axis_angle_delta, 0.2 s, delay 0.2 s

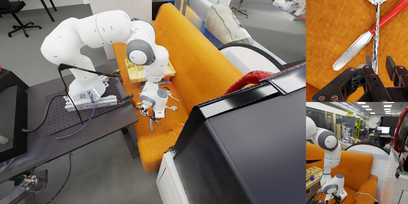R 343 -199 64, -8 9 -99, 94 34 -4, 27. Camera 78 -663 1038, 27 52 -81, 89 -46 0

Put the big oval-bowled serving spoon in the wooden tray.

position: 0.1 -0.2 -2.7; rotation: -0.60 -0.80 0.07 1.2; gripper: 2.8
